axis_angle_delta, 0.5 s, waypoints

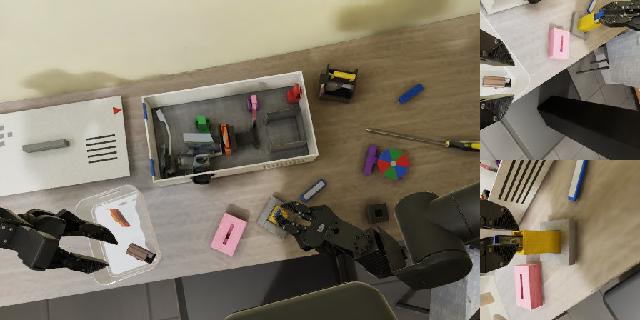R 216 -62 100, 38 46 -80, -76 65 1, 17. L 203 289 191, -33 -56 -76, -86 50 0, 38. Camera 202 34 990, 16 -3 -99, -16 -99 0

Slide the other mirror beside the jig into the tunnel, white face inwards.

right position: -0.3 -0.3 0.5; rotation: 0.35 -0.33 0.88 0.1; gripper: 2.5
left position: 0.0 0.0 0.0; rotation: 0.59 0.81 -0.05 0.1; gripper: 3.8
